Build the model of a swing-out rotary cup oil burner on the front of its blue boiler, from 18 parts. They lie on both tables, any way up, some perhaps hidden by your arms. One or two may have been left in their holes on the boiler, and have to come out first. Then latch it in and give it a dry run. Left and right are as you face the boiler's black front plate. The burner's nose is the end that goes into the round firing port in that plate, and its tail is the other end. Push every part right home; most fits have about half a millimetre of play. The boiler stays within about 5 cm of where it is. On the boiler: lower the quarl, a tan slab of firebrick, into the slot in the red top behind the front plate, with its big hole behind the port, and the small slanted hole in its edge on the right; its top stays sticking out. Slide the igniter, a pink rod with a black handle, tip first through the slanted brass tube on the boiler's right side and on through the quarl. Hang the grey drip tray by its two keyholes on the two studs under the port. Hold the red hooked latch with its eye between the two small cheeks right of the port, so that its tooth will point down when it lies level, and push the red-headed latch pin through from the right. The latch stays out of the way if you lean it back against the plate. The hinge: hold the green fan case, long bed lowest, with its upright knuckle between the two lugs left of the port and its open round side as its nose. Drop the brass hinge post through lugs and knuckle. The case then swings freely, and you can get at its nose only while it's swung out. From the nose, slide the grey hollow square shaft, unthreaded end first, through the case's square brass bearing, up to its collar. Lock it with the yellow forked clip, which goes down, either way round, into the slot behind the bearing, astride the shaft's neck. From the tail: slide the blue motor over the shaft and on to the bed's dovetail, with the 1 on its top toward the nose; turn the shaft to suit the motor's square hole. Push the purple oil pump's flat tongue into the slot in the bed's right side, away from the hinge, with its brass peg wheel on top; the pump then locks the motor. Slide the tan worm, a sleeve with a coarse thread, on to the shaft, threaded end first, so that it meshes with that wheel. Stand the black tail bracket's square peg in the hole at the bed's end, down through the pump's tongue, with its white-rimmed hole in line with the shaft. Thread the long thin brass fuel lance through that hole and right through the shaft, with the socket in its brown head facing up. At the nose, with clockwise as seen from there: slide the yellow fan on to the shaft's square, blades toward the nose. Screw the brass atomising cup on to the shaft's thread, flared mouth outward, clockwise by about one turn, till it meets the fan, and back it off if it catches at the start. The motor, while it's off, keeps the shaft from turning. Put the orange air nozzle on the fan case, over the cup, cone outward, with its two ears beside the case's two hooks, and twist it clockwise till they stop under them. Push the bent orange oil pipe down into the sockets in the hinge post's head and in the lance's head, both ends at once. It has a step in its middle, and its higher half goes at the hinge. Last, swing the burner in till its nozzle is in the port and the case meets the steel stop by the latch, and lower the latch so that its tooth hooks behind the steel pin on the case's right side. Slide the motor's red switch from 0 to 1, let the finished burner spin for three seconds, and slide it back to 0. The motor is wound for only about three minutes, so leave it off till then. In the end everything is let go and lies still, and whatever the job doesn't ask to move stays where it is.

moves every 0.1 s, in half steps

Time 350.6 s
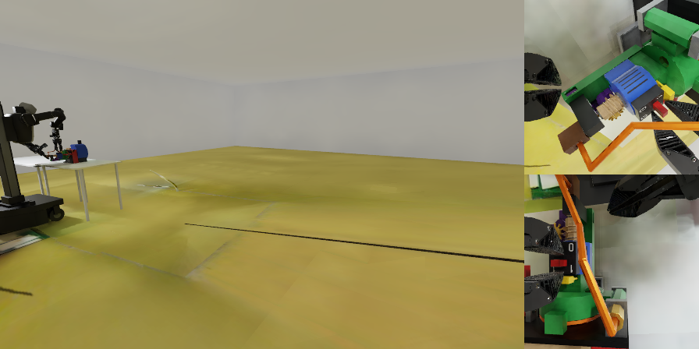C513 R000601999500600502546499589021e000481999 L000623999582554483523441422003e000542999

hold
hold
hold
hold
R500500500500500500494
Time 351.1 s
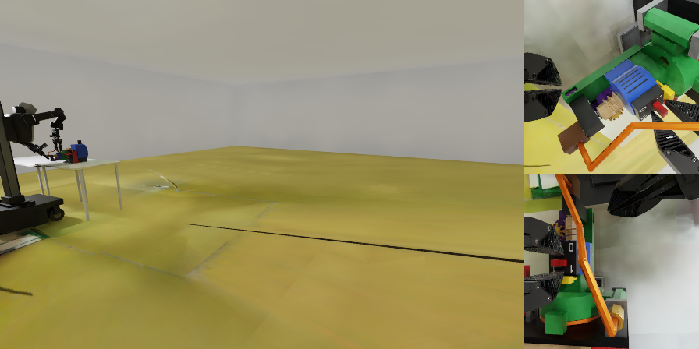C513 R000601999500600502546499589021e000481999 L000623999582554483523441422003e000542999

R500500500500500500494
R498500496500500500489
R497500493500500500490
R497502488498500501491
R497502484498500501494
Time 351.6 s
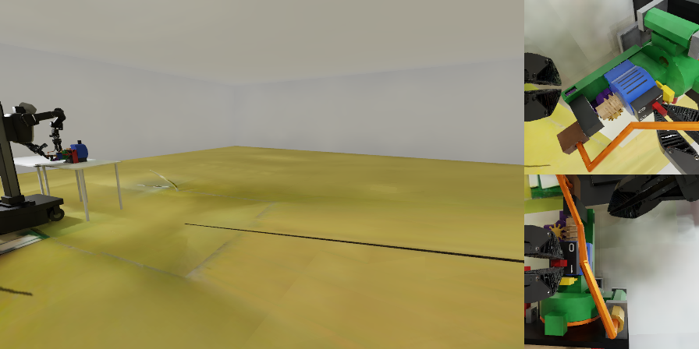C513 R000601999500600502546498589009e000481999 L000623999582554483523441422003e000542999

R495500483498500501495
R494500481498500501495
R495502483498500501495
R496502484498500501504
R499500487
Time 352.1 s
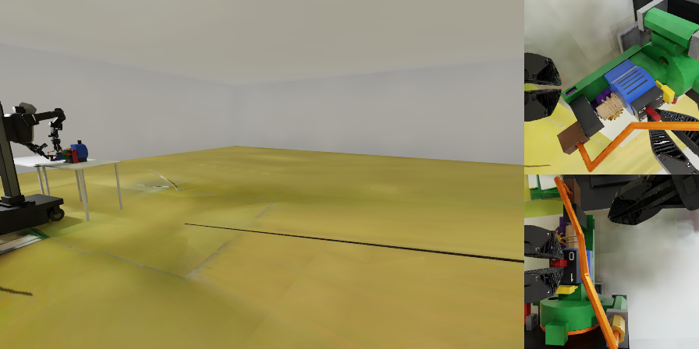C513 R000601999499600503546498589009e000482999 L000623999582554483523441422003e000542999

R502500490
R504500494
R506502498e504510498
R504502498e504510498
R503500497
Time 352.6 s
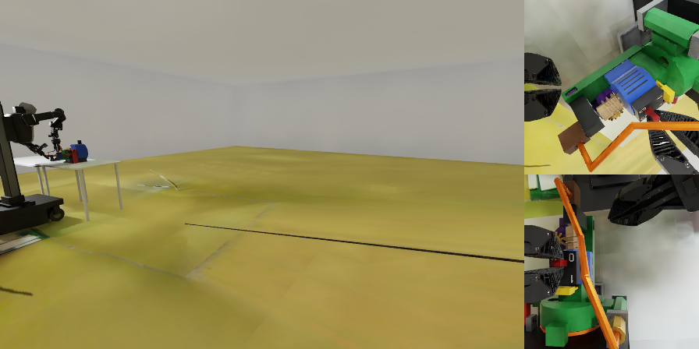C513 R000601999499600502546499589009e000483999 L000623999582554483523441422003e000542999

R503500497
R503500497
R505500496
R505502496
R504502498
R504500498
R503500497
R503500497
R503500497
R504502498
R504502498
R503500497499500498514
R503500497499500498512
R500500500500500500509
